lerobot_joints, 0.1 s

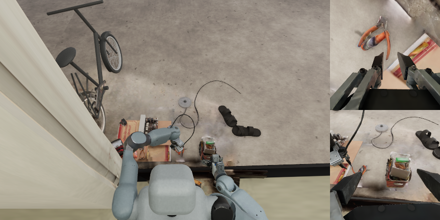R joints -115 32 43 138 60 -19 29, 383 -282 283, 82 9 -57, 12 -99 1, 101. L joints -19 -88 94 -58 -16 3 53, 513 -51 78, 0 -9 -100, -64 76 -6, 27. Camera -102 11 1548, 57 2 -82, 0 -100 -2
{"right_j1.pos": -115.1, "right_j2.pos": 31.8, "right_j3.pos": 43.2, "right_j4.pos": 138.3, "right_j5.pos": 59.9, "right_j6.pos": -18.5, "right_j7.pos": 28.5, "right_grip.pos": 100, "left_j1.pos": -18.6, "left_j2.pos": -88.1, "left_j3.pos": 93.8, "left_j4.pos": -57.7, "left_j5.pos": -15.6, "left_j6.pos": 3.0, "left_j7.pos": 52.8, "left_grip.pos": 26}

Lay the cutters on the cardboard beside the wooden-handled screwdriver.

{"right_j1.pos": -115.1, "right_j2.pos": 31.8, "right_j3.pos": 43.2, "right_j4.pos": 138.3, "right_j5.pos": 59.9, "right_j6.pos": -18.5, "right_j7.pos": 28.5, "right_grip.pos": 100, "left_j1.pos": -18.6, "left_j2.pos": -88.1, "left_j3.pos": 93.9, "left_j4.pos": -57.9, "left_j5.pos": -15.6, "left_j6.pos": 3.3, "left_j7.pos": 52.7, "left_grip.pos": 28}
